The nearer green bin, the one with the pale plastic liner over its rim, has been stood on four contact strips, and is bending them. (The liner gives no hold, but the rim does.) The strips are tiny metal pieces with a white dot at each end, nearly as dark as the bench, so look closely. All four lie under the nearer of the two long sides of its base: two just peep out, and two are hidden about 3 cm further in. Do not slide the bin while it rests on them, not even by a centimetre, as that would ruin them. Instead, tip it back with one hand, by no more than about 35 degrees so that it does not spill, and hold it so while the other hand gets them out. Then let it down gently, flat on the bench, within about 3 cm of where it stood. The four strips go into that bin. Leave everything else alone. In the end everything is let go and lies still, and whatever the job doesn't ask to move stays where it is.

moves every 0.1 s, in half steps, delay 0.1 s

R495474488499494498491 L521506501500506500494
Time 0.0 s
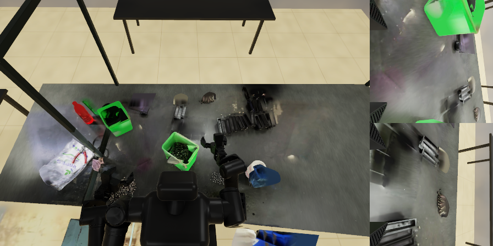C560 R547791393485556581599502517108e569787275 L411798339524559577595500470108e412753207

R494446477497486497491 L541510502500510500494
R482416466500480497479 L565516500500516500486e453472503
R486410455498476494483 L581518500498522501488e437468508
R462414433494468492477e639422561 L590526496496524498482
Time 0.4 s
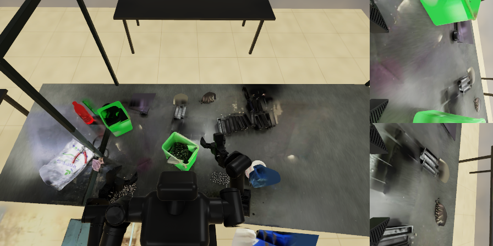C560 R542783388478558578596502526094e576784280 L420801339530559575593501462099e408751208

R450408414494460492484e658398553 L588522500499522498487
R431422398491456492481e654386544 L589520501500524500482
R423444395488458489487e631384539 L591518503500524500487e448512541
R421476405490462488485e585408536 L589518501499522498482e447518546
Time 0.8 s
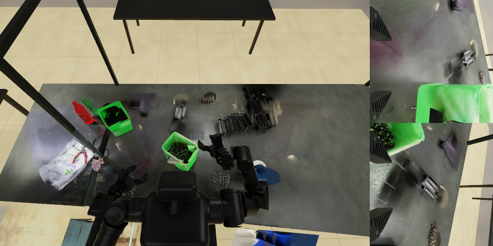C560 R528768371459562567586501551068e598770288 L439806339543560567584501446076e397752214

R423494423494468489490 L588520500497522500487
R420502429495470494487 L588520502500522500483
R418504430495470494491 L588520502500524500488
R416506430495470494489e493474555 L584522501498522501483
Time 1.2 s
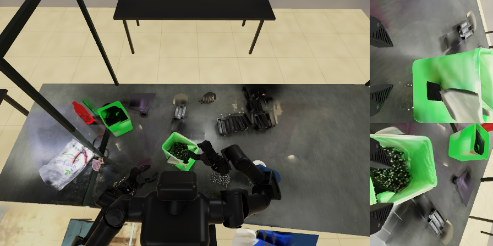C560 R514768357451567555574500567056e606759296 L455810339552561560576500434060e389756223

R417506431496470495492 L581518503500522500488
R433504441497476497492 L567514502500518500487
R445502455497482497495 L548512502500512500492
R471500477499490498500 L525506502500506500500
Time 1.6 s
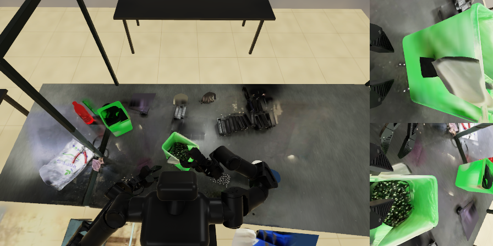C560 R498770343443571542560500580045e602756306 L471814339560562551565500424042e385763236

R489500493 L507502502
hold
hold
hold
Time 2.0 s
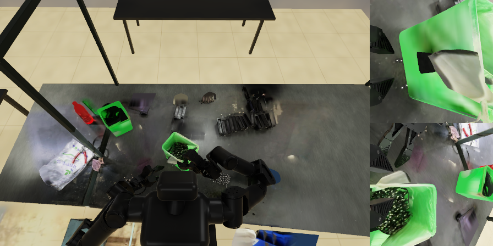C560 R497770343443571541559500581044e600758307 L472814340560562551565500424041e385765238

R494520505500500500495
R488542510500500500495
R485548507497500500492
R488540505497500500494
R490532503
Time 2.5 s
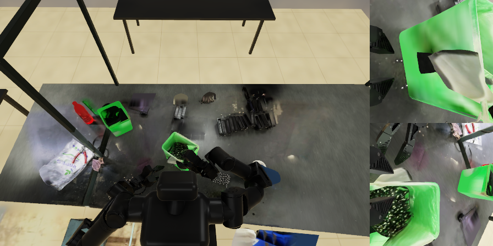C560 R494778345443571542559500581036e598762305 L472814340560562551565500424041e385765238

R493524501e503506487
R494520502500500500495e508498491
R497518503
R494514499
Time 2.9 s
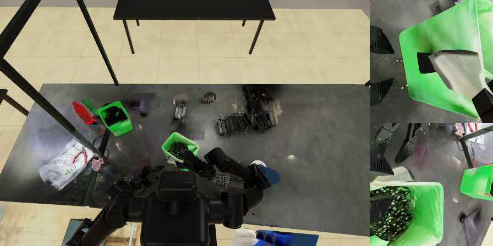C560 R493782346443571542559499581033e597764303 L472814340560562551565500424041e385765238

R494514499
R496516501e508496494
R496516501e512492495
R500510500
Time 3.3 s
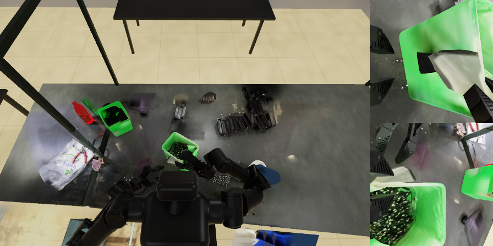C560 R492785347443571542559500581031e597765302 L472814340560562551565500424041e385765238

R499502498500500500470
R500498500500500500470
R500498500500500500480
R500500500500500500495
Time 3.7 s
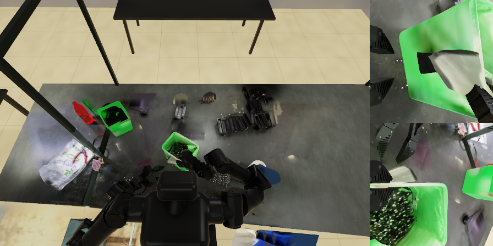C560 R492785347443571542559500581006e598764302 L472814340560562551565500424041e385765238

R500500500500500500495
R500500500500500500495
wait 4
R506492508494500505495
R511486517489500509495
R521476532483500514495
R529470544479502515495
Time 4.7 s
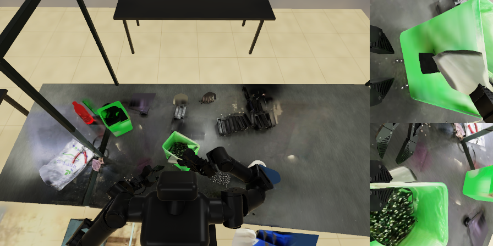C560 R494784348440571536557507582007e600762301 L472814340560562551565500424041e385765238

R536468556477504516494e532460504
R539472559478504518494e529462504
R539476559480504517493
R536482553482504513493
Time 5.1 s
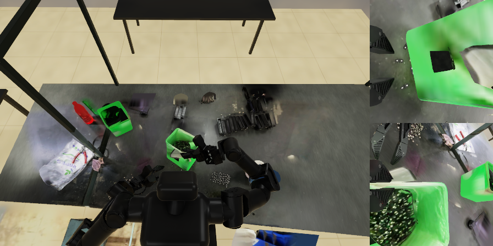C560 R500778357429567522554531578008e605755302 L472814340560562551565500424041e385765238

R526490538488504507494
R522494533489504506494e514476504
R520496527489502506494e517474504
R519498526491502505494
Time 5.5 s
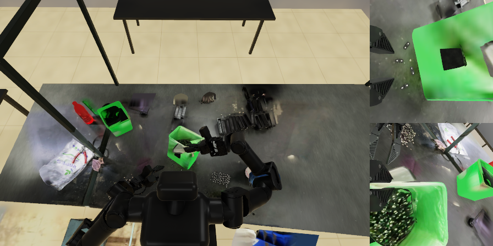C560 R504776364425564517553542574008e607752304 L472814340560562551565500424041e385765238

R515500518494502502494
R513502515494502502494
R511502514495500504494
R511502514495500504494e511480501
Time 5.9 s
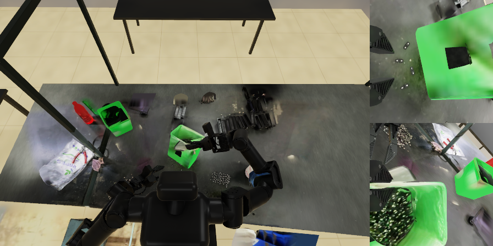C560 R506776366424563515552546572007e607750304 L472814340560562551565500424041e385765238

R510502509e514476501
R509504508494502499495
R509502508494500502495
R507504505
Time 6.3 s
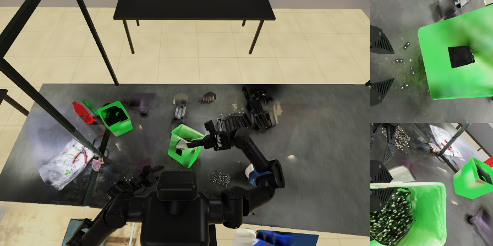C560 R507775369422561513551549571007e609748305 L472814340560562551565500424041e385765238

R504504499
R503504497
R502504496
R502504496
R503504497
R502504496
R502504496
R502504496
R502504496
R503504497
R502504499
R500504497
R500504497 L523506512497492503500
R503504497 L548512523492486506500
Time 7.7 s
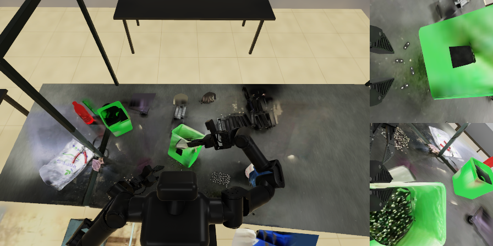C560 R508775369422561513550550571007e609748305 L472816341557564552567501426041e389769241

R503504497 L577508533492482506500
R500504497 L590510542491478508500
R500504497 L591520544493484504500
R500504497 L579532549495490504500
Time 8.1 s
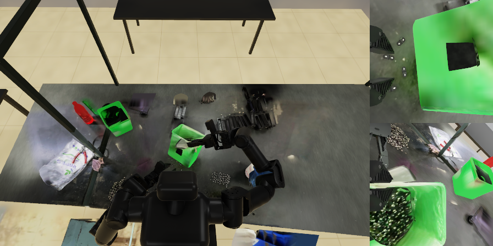C560 R508775369422561513550550571007e609748305 L488819349545570555577500436041e404784251

R503504497 L549544537495494504500
R503504497 L537536529
R500504497 L514524517
R500504497 L507508505
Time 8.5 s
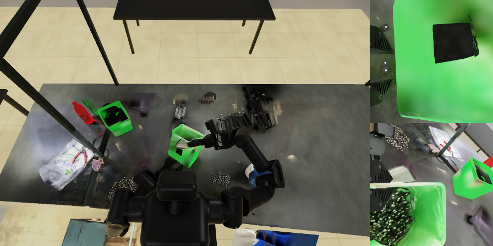C560 R508775369422561513550550571007e609748305 L494826354542572555579501439041e414790259

R502504499
R502504499
R500504497
R502504496
R503504497
R502504499
R500504497
R500504497
R502504499
R502504499
R500504497
R500504497 L505506506
R502504499 L510512512
R502504499 L508514509
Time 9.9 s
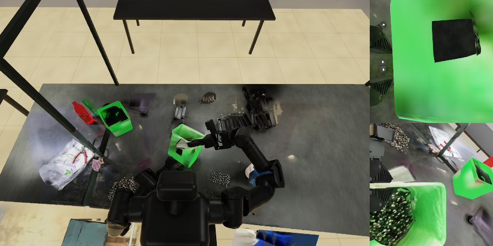C560 R508775369422561513550550571007e609748305 L496828356542572555579500439041e415790260

R500504497 L504512505
R500504497 L501508502500500500460
R502504499 L500502500500500500460
R502504499 L500500500500500500471
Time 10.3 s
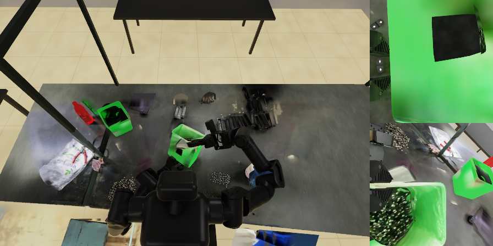C560 R508775369422561513550550571007e609748305 L496830357542572555579500439026e416790260

R500504497 L500500500500500500479
R500504497 L500500500500500500479
R502504499 L499500498500500500479
R502504499 L494488492
R500504497 L489478486
R500504497 L478464474
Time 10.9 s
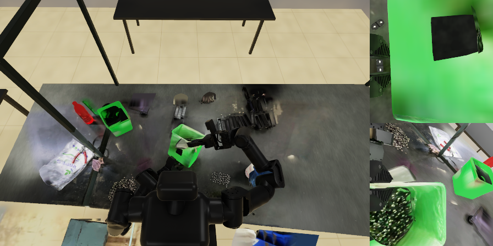C560 R508775369422561513550550571007e609748305 L496828356543572555579500439022e415790260

R502504499 L469454463
R502504499 L480468475e480492488
R500504497 L494490492e487496500
R500504497 L496500501
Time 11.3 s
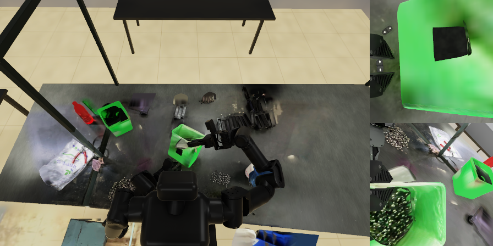C560 R508775369422561513550550571007e609748305 L493821351543572555579500439022e413789257

R500504497 L497500503
R502504499
R502504499
R500504497
R500504497
R502504499
R502504499
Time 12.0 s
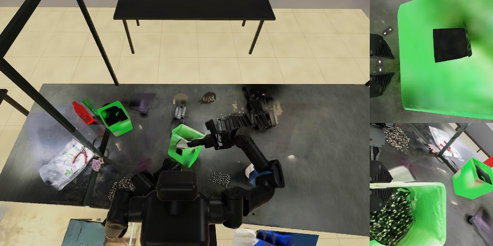C560 R508775369422561513550550571007e609748305 L492821351543572555579500439022e412789257

R500504497
R500504497
R502504499
R502504499 L490476488498504501490
R500504497 L478452477498508504490
R495504488503500495495 L474418485501520504490
R495504488503500495495 L487440497497516505490
R492506484506500495495e511488491 L477430516496518514490e416454690
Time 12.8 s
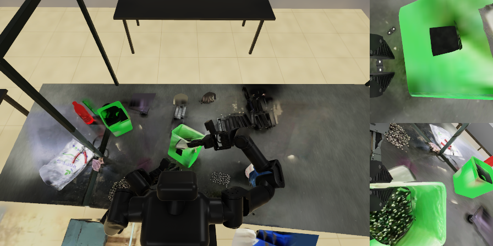C560 R507775368423562514551547571007e609748305 L490811346547573549572500430022e407788267

R484508474511500491495e513492487 L472416510487530521490e388398747
R477510462515500487495 L457376515485542526490e371338786
R473512458518500487495 L444340520482552531490e377280805
R473514458520498486495 L428314529478556536490e395234800
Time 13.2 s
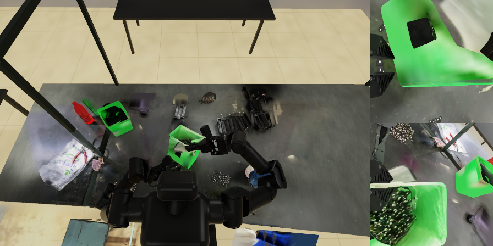C560 R503777362428566521555535576006e610747303 L494805343551577537558501419022e398778291

R472516461520498486495 L424296550479550538490e429208775
R472516463518500487495 L428284570482540538490e466202731
R476516468515500490495 L457296595490524529490e501230676
R480514473514500491495 L492322606495510519490e525270624
